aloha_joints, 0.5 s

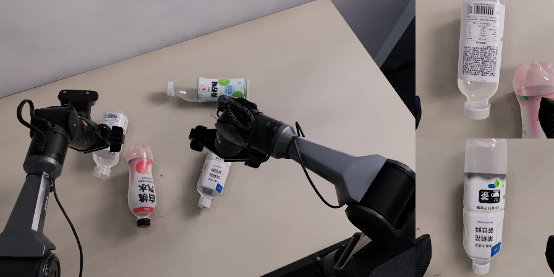R joints 30 98 -73 -6 62 71, 311 -143 147, 17 0 -98, -60 -79 -10, 99. L joints -22 119 -99 -3 59 5, 445 121 146, 28 -12 -95, -42 -91 -1, 99. Camera 1 18 945, 40 -16 -90, -36 -93 0
[-0.382, 2.070, -1.726, -0.055, 1.037, 0.088, 1.00, 0.516, 1.706, -1.270, -0.097, 1.086, 1.236, 1.00]

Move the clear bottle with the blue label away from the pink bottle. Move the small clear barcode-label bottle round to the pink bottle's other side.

[-0.392, 2.166, -1.870, -0.073, 1.117, 0.137, 1.00, 0.520, 1.723, -1.288, -0.091, 1.116, 1.252, 1.00]
